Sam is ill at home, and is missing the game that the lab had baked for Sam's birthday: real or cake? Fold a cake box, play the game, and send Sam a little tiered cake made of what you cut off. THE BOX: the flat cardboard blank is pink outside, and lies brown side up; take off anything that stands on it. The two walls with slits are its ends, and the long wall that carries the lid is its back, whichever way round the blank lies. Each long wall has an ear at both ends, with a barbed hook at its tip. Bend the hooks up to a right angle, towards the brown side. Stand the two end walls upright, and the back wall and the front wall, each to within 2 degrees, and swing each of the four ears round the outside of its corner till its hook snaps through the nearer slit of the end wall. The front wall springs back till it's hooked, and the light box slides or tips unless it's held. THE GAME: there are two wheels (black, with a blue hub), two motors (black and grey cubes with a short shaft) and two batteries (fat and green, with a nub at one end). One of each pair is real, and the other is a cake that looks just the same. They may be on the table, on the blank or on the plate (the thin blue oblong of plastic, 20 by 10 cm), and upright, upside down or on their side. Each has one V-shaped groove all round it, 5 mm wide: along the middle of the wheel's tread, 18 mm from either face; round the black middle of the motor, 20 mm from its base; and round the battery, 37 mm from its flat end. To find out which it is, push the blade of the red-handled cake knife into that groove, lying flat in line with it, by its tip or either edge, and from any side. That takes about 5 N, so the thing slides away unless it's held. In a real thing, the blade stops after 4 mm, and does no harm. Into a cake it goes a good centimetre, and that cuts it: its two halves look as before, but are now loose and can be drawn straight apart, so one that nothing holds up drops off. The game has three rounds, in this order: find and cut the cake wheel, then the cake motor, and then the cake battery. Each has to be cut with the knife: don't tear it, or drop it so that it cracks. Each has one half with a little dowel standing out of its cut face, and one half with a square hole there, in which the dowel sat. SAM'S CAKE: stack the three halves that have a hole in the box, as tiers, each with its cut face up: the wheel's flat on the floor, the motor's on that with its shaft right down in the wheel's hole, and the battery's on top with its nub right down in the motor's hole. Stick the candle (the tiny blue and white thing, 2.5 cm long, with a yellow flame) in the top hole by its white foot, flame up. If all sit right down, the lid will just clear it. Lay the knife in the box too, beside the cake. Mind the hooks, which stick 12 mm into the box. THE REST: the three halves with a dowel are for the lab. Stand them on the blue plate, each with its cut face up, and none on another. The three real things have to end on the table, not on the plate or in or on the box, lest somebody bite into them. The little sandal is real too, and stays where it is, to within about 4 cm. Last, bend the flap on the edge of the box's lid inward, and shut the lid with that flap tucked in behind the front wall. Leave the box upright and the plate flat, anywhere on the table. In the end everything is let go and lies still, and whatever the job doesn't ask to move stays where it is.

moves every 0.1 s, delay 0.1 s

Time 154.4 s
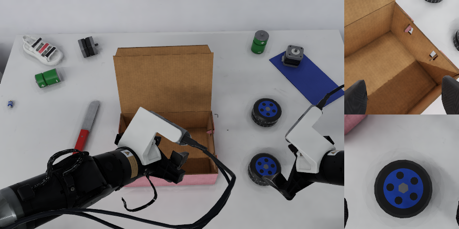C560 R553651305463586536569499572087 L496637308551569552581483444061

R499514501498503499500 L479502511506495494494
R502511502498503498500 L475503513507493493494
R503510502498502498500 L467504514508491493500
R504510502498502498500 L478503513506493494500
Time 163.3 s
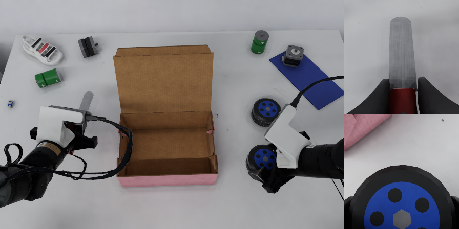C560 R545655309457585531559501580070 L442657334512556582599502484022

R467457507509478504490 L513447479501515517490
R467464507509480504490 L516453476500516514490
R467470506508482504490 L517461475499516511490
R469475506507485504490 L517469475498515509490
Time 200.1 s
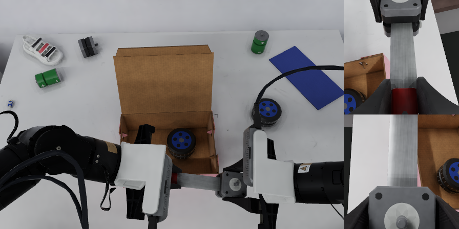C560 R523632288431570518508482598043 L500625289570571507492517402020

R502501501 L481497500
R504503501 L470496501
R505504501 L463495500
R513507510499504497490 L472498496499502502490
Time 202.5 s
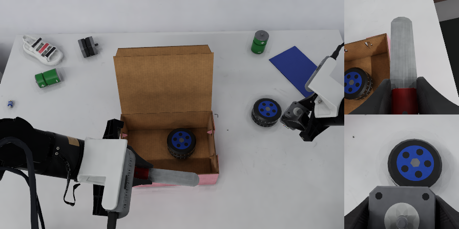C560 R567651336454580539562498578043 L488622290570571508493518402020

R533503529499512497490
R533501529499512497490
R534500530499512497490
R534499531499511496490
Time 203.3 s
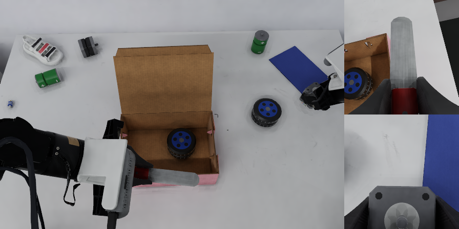C560 R586661356466585541581504559043 L488622290570571508493518402020

R523489518502507496490
R522487517503506495490
R518484513503504495490
R513486508504502496490
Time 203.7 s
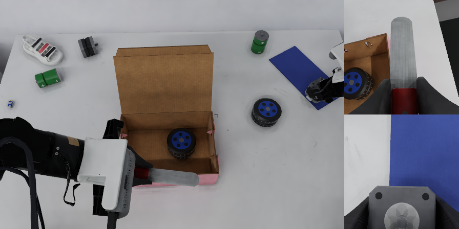C560 R591664361470587540586506552043 L488622290570571508493518402020

R510488504504500496490
R508491503505500496490
R508491504506500496490
R508488504506500496490
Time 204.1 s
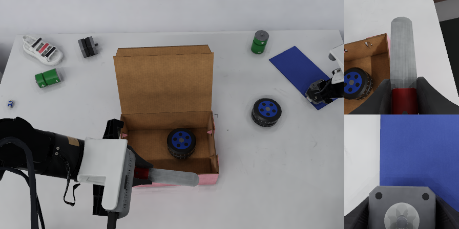C560 R592667362471587539586506550043 L488622290570571508493518402020

R507487502505500496490
R507488500504500496490
R506489499504500496490
R506489499503499496490
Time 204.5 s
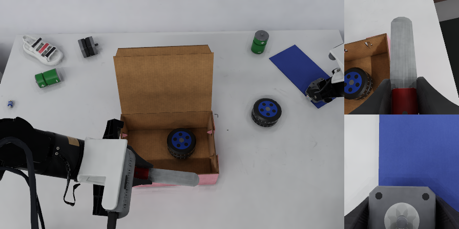C560 R593667363471586541586505550043 L488622290570571508493518402020

R506492499503499496490
R506494498503499496490
R506495498503499496490
R506497498502500497490
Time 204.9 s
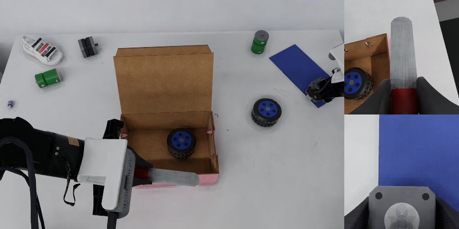C560 R593667364472586543586503551043 L488622290570571508493518402020

R506497497502500497490
R506497496501500497490
R505496495501500497490
R505496495501500497490
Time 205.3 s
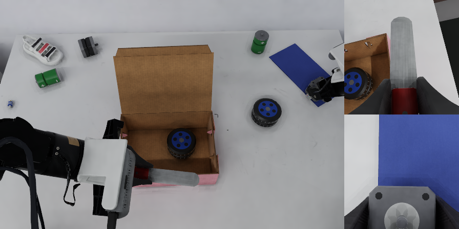C560 R593668364472585544586503550043 L488622290570571508493518402020

R506496495501500497490
R505496495500499497490
R505496495500499497490
R505496495500500497490
R505497495500500497490
R504496496
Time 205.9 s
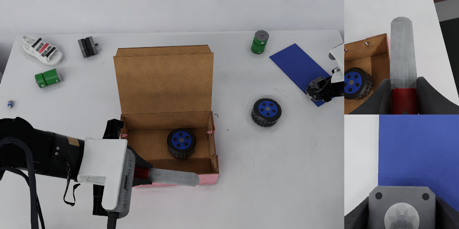C560 R593668364472585544586502550043 L488622290570571508493518402020

R503494497
R501494499
R500493500
R500493501501499500515
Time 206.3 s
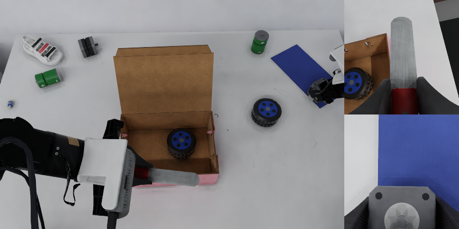C560 R594668363474586543586501550043 L488622290570571508493518402020

R499493501501499500515
R499493502501499500513
R499491504
R498490505
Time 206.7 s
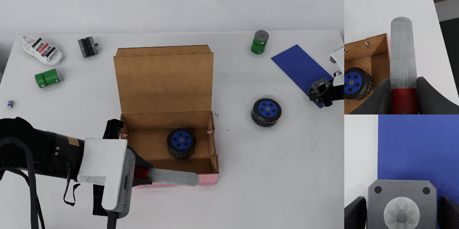C560 R595668362475587542586501550056 L488622290570571508493518402020

R498490506
R498491505
R498491505
R499492504
R499494504
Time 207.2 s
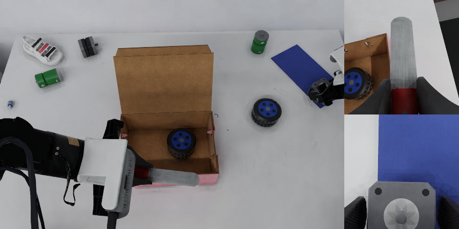C560 R594668363474587542586501551056 L488622290570571508493518402020

R499495503
R501487498
R502478495
R504471492
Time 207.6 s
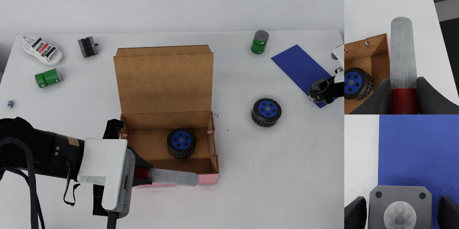C560 R594665363474586543586500551056 L488622290570571508493518402020

R507470490
R498475501501499500500
R489481513503497501500
R479488524504495502500
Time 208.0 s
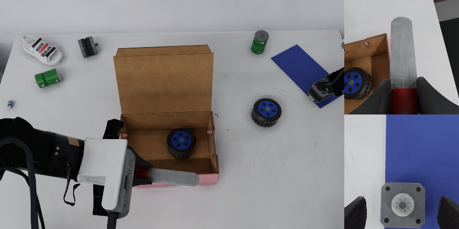C560 R594655362473585545586501551056 L488622290570571508493518402020

R472493530504493503500
R471499531504493504500
R470502531504494505500
R470502532504494505500
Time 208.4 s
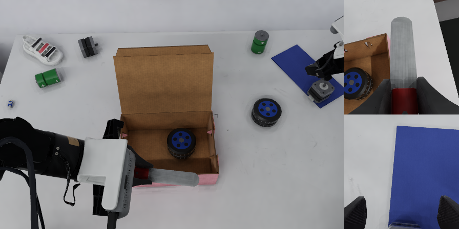C560 R586650372467582547582500558056 L488622290570571508493518402020

R472500532504494504500
R471499533505494504500
R470499533505494505500
R471499532505494505500
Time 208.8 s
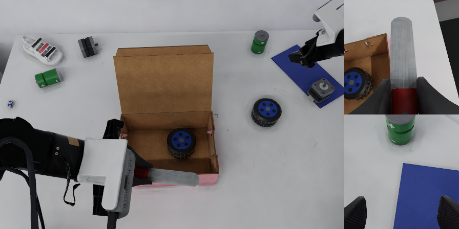C560 R578650382461578548577500564056 L488622290570571508493518402020

R473498529505495505500
R476497525504496504500
R479496521504497504500
R483495518503498503500
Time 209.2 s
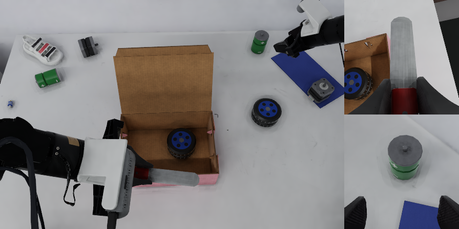C560 R570651391455575549573499569056 L488622290570571508493518402020

R487495514503499503500
R489495512503499503500
R491495510503499502500
R491494510503499502500
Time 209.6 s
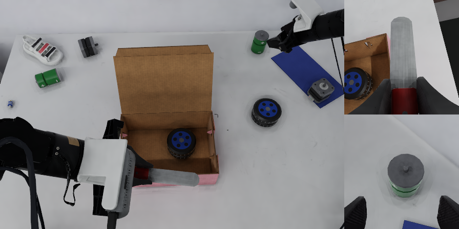C560 R566652395452573548571500570056 L488622290570571508493518402020

R490493510503499503500
R490493510503500503500
R490493510503500503500
R492493508503500502500
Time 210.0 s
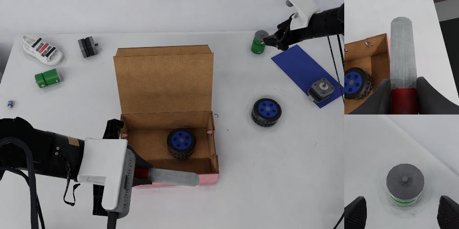C560 R564652397451572548570500572056 L488622290570571508493518402020

R494492506502500502500
R496492504
R497492504
R497492503502501501500
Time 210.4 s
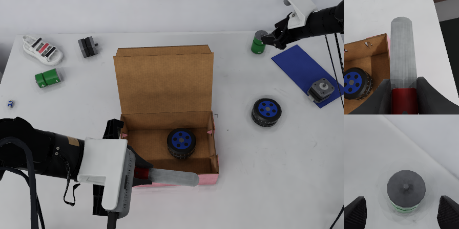C560 R563652398450572548569500572056 L488622290570571508493518402020

R498492504503501501500
R498493503
R499494503
R500495503
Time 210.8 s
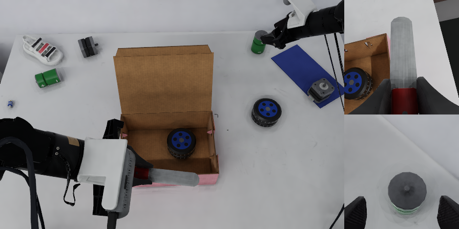C560 R563652399449571548569501572056 L488622290570571508493518402020

R500496502
R500497501
R500497500
hold
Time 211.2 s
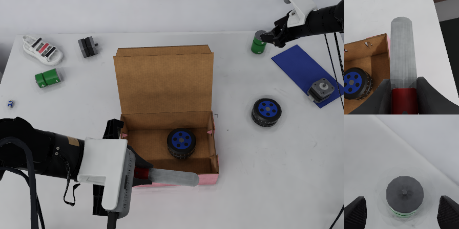C560 R563651399450571550570500572056 L488622290570571508493518402020

hold
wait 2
R497509504
R495518507
R493524509
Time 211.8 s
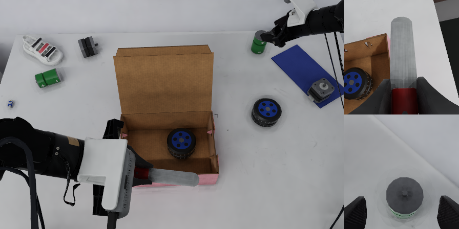C560 R562651400450570550570499572056 L488622290570571508493518402020

R493526510
R495523509499501501500
R498514506
R498510505
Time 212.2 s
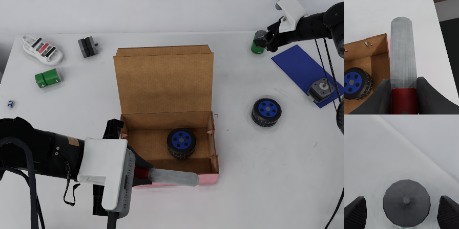C560 R560658402449571549570500572056 L488622290570571508493518402020

R498509505
R498510506
R498511505
R498511505
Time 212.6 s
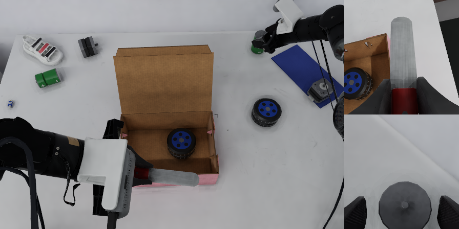C560 R559661403449570550570500571056 L488622290570571508493518402020

R498510505
R498508504
R499505503
R500503502
